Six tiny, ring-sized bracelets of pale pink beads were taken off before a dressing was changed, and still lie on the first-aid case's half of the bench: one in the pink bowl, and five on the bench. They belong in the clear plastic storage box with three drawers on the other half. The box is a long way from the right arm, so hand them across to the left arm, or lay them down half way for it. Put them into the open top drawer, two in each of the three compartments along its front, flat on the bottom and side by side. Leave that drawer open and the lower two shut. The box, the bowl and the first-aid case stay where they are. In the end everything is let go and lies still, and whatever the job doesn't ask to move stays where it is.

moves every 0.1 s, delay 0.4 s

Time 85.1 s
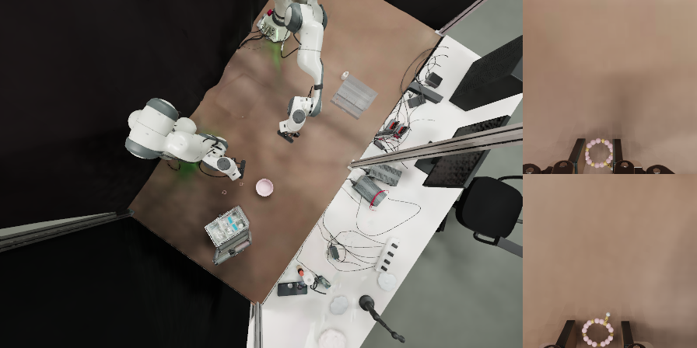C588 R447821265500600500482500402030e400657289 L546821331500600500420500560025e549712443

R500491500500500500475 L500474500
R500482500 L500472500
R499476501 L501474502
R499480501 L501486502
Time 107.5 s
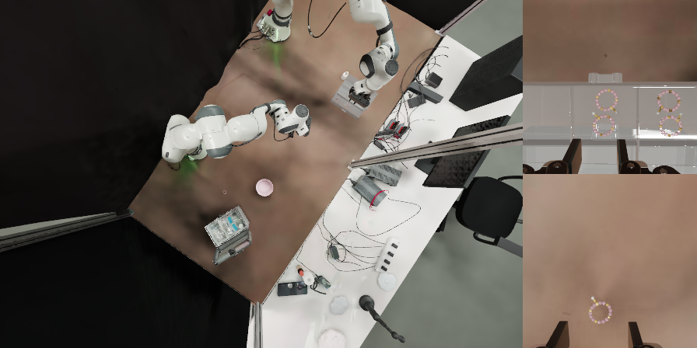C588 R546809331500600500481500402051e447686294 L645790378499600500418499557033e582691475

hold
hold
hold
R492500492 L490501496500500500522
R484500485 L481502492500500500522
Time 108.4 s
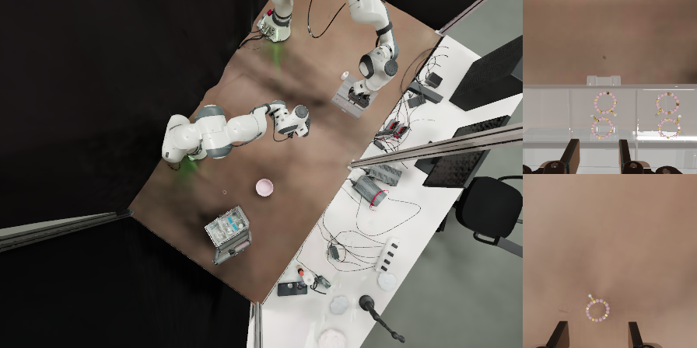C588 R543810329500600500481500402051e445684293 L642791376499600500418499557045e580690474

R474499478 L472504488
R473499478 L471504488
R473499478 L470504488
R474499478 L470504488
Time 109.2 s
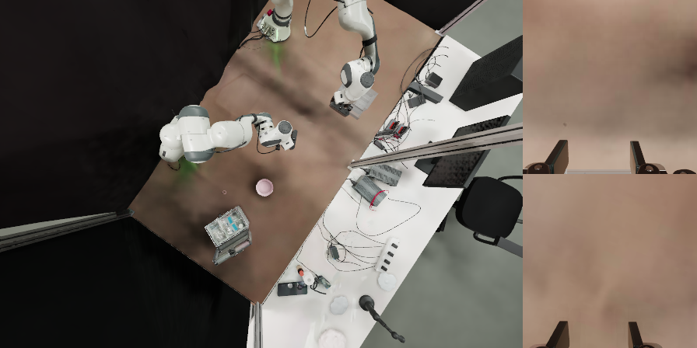C588 R522809308500600500481500402051e431671288 L616794364499600501418499557054e573688469

R474499478 L471507487
R474500478 L471507487
R473500478 L471506487
R474499478 L472506486
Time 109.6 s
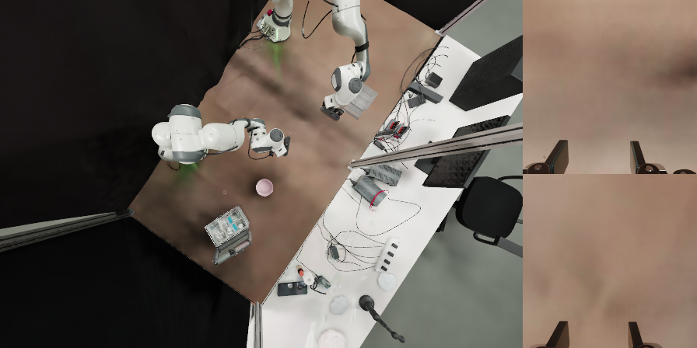C588 R512809298500600500481500402051e424666287 L604797359500600501418499557054e570688465

R474499479 L472506486500501500500
R474499479 L472507486
R474500479 L471507487
R474500478 L471506487
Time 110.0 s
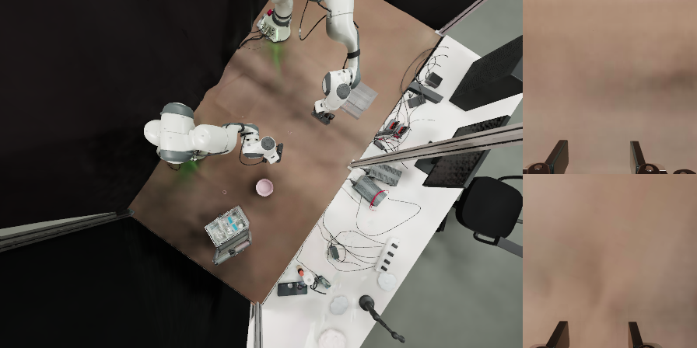C588 R501809288500600500481500402051e417663287 L591800353500600501418499557054e566690462

R474500478 L471506487
R474500477 L472506487
R474499477 L472506486
R474499477 L472506486
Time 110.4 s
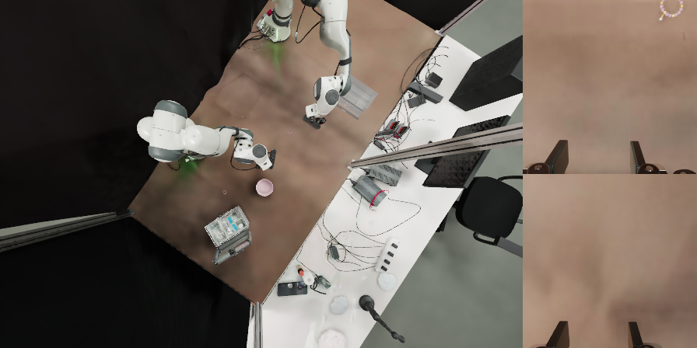C588 R491809278500600500481500402051e410660288 L578803347499600501418499558054e562693457

R474500478 L472506486
R475500478 L472506487
R475500478 L472506486
R474500477 L473506486
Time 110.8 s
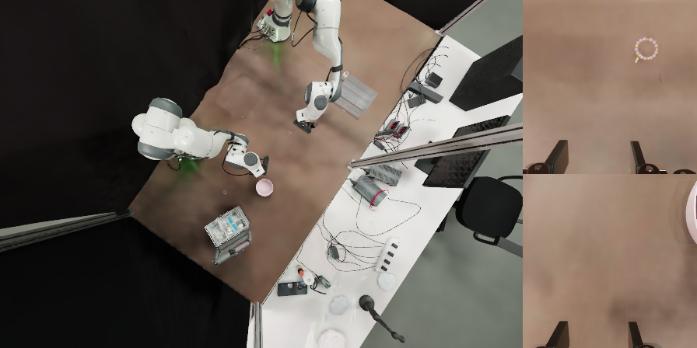C588 R480809268500600500481500402051e404658289 L566805341499600501418499558054e558696453

R473500477 L473506486
R474500477 L472506486500501499500
R475500477 L484503492
R475500478 L497501497
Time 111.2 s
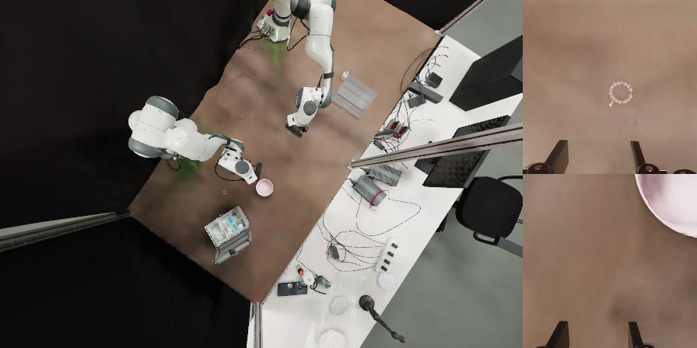C588 R470809258500600500481500402051e400656290 L553808335499600501419499558054e553701448

R474500478 L506499501
R474500478 L503499501
R474500477 L497499500
R474500477
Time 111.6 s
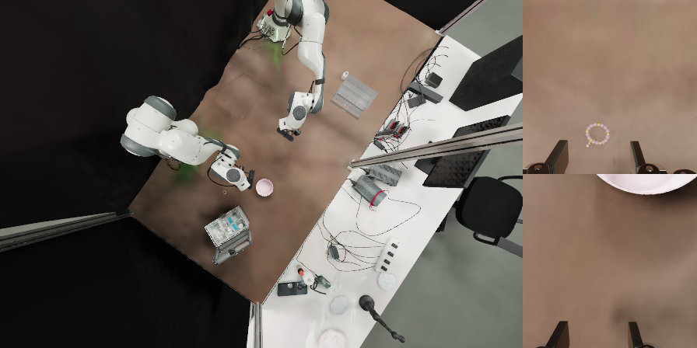C588 R459809248500600500481500402051e396656290 L545810331500600501419500559054e548705445

R474500477
R474500478
R477500480
R480500483
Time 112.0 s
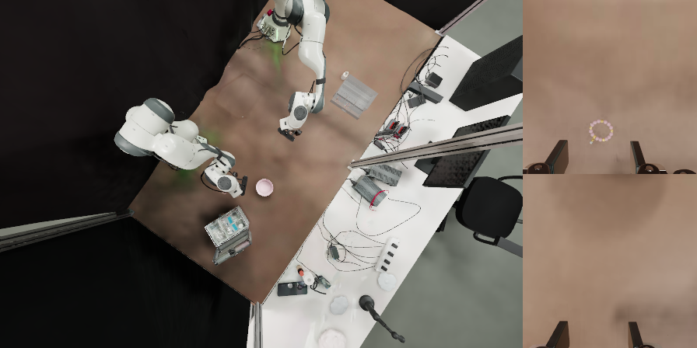C588 R449809238500600500481500402051e394655289 L546810332500600501419500559054e549705445

R485500486
R492500492
R493500494
R492501494
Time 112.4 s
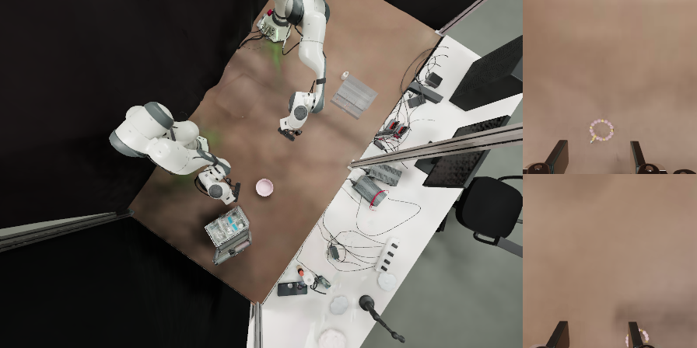C588 R439809229500600500481500402051e392655288 L546810332500600501419500559054e549705445

R490501493
R493501494
R495501496
R494500495
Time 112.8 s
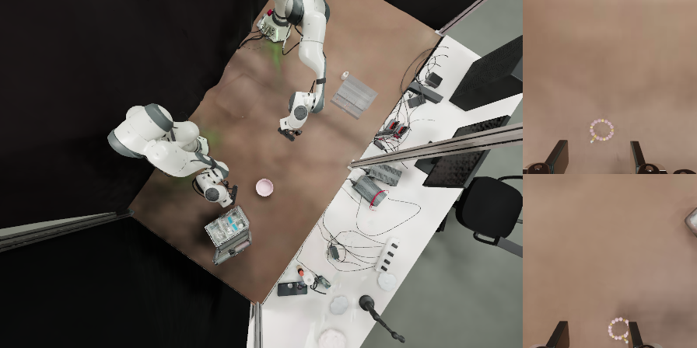C588 R436809225500600500481500402051e391655287 L546810332500600501419500559054e549705445

R493500495
R494500495
R497501498
R498501499
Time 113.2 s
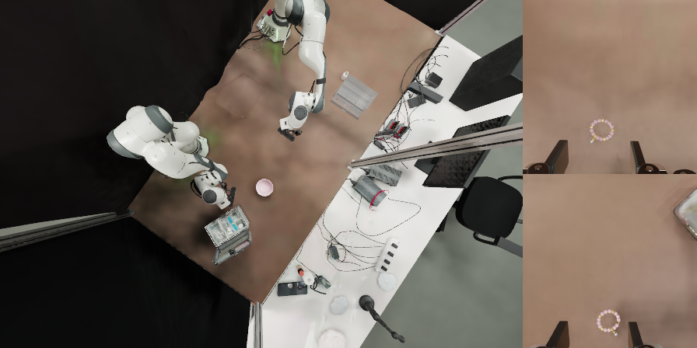C588 R433809223500600500481500402051e391655286 L546810332500600501419500559054e549705445

hold
hold
hold
hold
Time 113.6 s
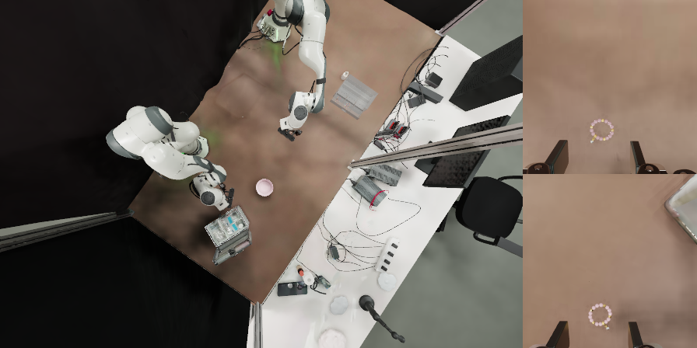C588 R432809222500600500481500402051e391656285 L546810332500600501419500559054e549705445

R498513501 L500512500
R497525501 L500524500
R498529500 L500529499
R499523499 L501523498
R500511499 L501511498
R500508500 L500508498
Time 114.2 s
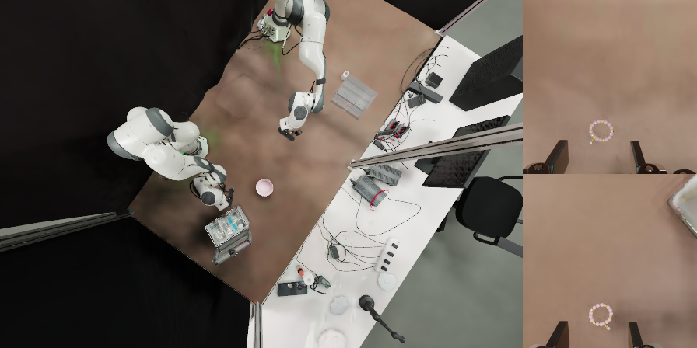C588 R431813222500600500482500402051e392657282 L546814332500600501419499559054e549707445

R500505500 L500506498
R501504500 L501504499
R501502499 L501501499500500500460
R501501500 L501500499500500500460
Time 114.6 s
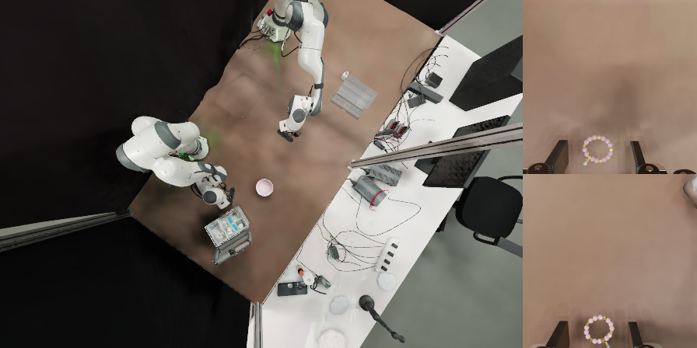C588 R431820222500600500482500402051e397659274 L546821332500600501419499559054e549711443

R500501500500500500460 L500500500500500500460
R500501500500500500460 L499502501500500500460
R500501500500500500460 L499502502500500500468
R500500500500500500462 L499503502500500500475
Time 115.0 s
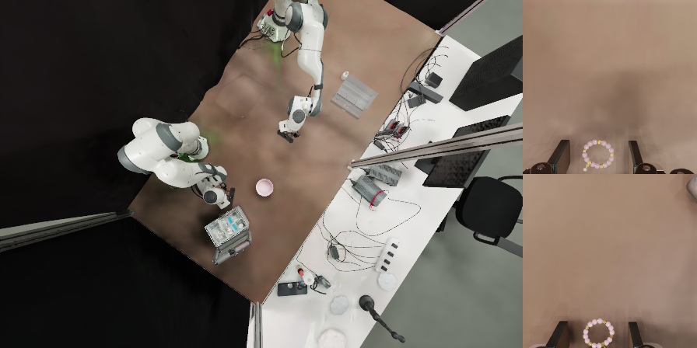C588 R431821222500600500481500402051e397660272 L546822331500600500419500559042e549712443

R500500500500500500471 L499498502501500500475
R500500501500500500475 L499494501501500500475
R500496500500500500475 L500484501
R500491500500500500475 L501474499
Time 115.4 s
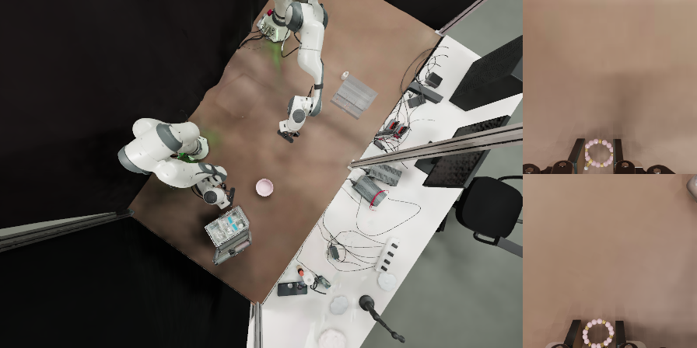C588 R431822222500600500481500402025e397660272 L546821331500600500419500559026e549711443

R500482501 L501470500
R500476502 L500473500
R500480502 L500487500
R500487501 L500496500
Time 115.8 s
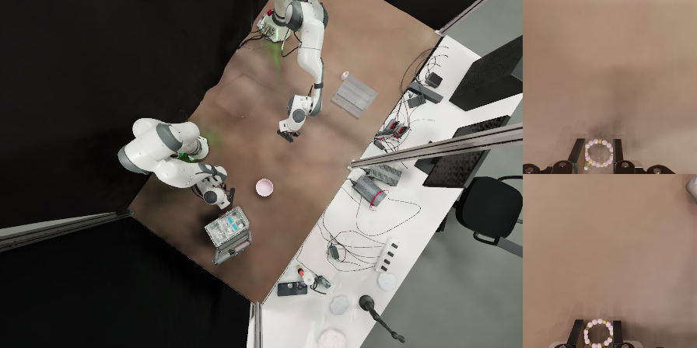C588 R431820222500600500481500402025e396659274 L546816331500600501419500558026e549709444

R500494501
R500493500 L500498499
R500491500 L500497499
R500491501 L500497499
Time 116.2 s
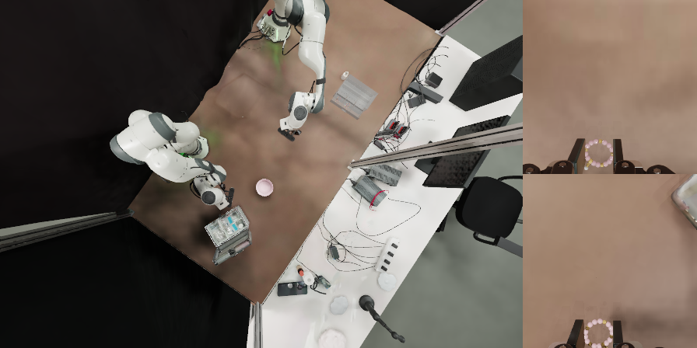C588 R431813222500600500481500402025e392656282 L546810332500600501419500559026e549706445

R500494501
R501497501
R501499501
hold
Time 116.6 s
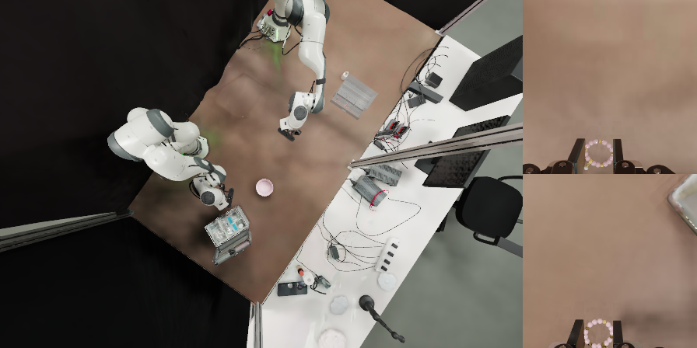C588 R431810222500600500481500402025e391656284 L546810331500600501419500559026e549706445

hold
hold
hold
hold
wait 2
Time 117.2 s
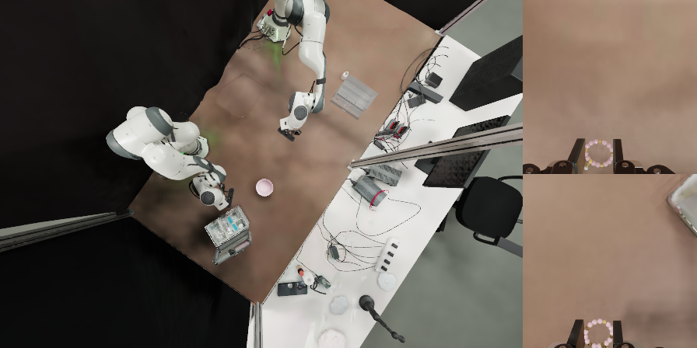C588 R431809222500600500481500402025e391656285 L546810331500600501419500559026e549705445

R507501508 L510498503
R515501515 L520496505
R524500522 L530494508499500500490
R526500522 L531495509
R525500523 L530495509499500499490
R525501523 L530495508
